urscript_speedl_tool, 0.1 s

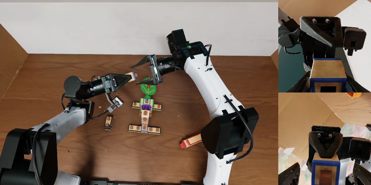R -19 464 338, -94 31 -12, 29 61 -74, 59. L -49 464 327, 95 -11 28, -8 81 58, 31. Camera 754, -2 87 49, 100 2 0

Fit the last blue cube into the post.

speedl(in_tool([-0.004, -0.004, 0.029, -0.02, -0.03, 0.00]), a=5) # right
rq_move(89) # right
speedl(in_tool([0.000, 0.000, 0.000, 0.00, 0.00, 0.00]), a=5) # left
rq_move(255) # left
